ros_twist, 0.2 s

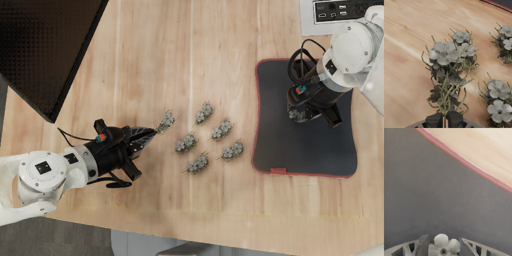R 340 -299 52, -18 38 -91, 90 43 0, 19. L 301 18 73, 46 -62 -64, -80 -60 0, 4. Camera 120 -205 842, 24 16 -96, -1 -99 -17

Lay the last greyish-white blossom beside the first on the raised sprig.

right_twist: {linear: {x: -0.004, y: 0.130, z: 0.027}, angular: {x: 0.00, y: 0.01, z: 0.01}}
right_gripper: {position: 0.000}
left_twist: {linear: {x: 0.000, y: 0.000, z: 0.000}, angular: {x: 0.00, y: 0.00, z: 0.00}}
left_gripper: {position: 0.000}
